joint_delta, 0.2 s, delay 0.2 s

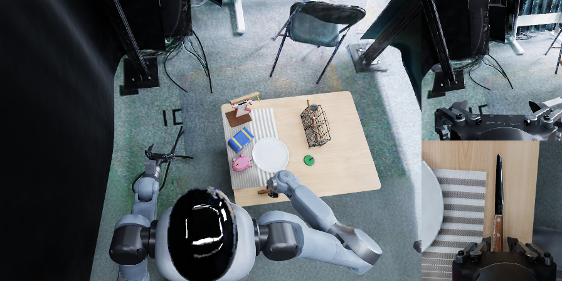R joints -84 29 12 114 144 22 65, 197 -334 14, -1 2 -100, -99 -14 1, 28. L joints 88 -81 -31 -116 -6 30 6, 431 211 118, 82 -12 -56, -15 -99 -1, 103. Camera 33 -9 1393, 31 -2 -95, -2 -100 1

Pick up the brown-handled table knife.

R504502496498495500501472
